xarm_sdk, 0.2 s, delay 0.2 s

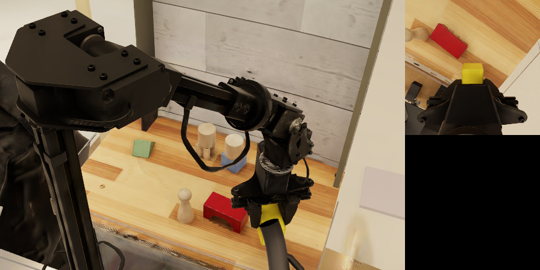R 225 -119 79, -1 1 -100, 50 -86 -1, 29. Camera -179 -181 599, 68 26 -69, 35 -94 0
arm.set_servo_cartesian([224.9, -118.9, 79.4, -179.3, 0.4, 30.2])
arm.set_gripper_position(485)

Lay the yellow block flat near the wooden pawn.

arm.set_servo_cartesian([231.0, -61.8, 155.0, -180.7, -0.1, 30.1])
arm.set_gripper_position(0)
